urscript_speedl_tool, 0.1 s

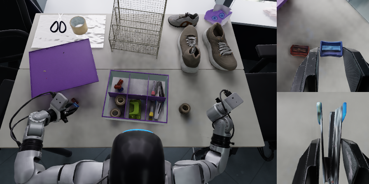R 401 783 287, 60 68 42, 55 4 -84, 22. L -273 774 280, 50 65 57, 76 -2 -65, 24. Camera 851, 1 91 41, 100 -1 0

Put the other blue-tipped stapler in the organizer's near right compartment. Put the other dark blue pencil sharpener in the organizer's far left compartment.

speedl(in_tool([-0.058, -0.081, -0.078, 0.38, 0.09, -0.19]), a=5) # right
rq_move(255) # right
speedl(in_tool([0.087, 0.021, 0.076, 0.05, -0.08, 0.03]), a=5) # left
rq_move(255) # left
